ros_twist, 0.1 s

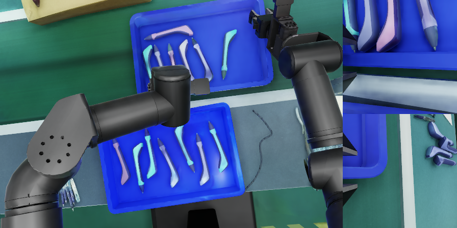R 651 -283 38, 70 5 -72, -1 -100 -7, 42. L 426 81 41, 4 25 -97, -100 1 -4, 40. Camera 320 -30 861, 5 10 -99, -12 -99 -10

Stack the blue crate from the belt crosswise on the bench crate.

right_twist: {linear: {x: 0.000, y: 0.000, z: 0.000}, angular: {x: -0.01, y: 0.05, z: 0.01}}
right_gripper: {position: 0.000}
left_twist: {linear: {x: 0.000, y: 0.000, z: 0.000}, angular: {x: 0.07, y: -0.03, z: 0.01}}
left_gripper: {position: 0.000}
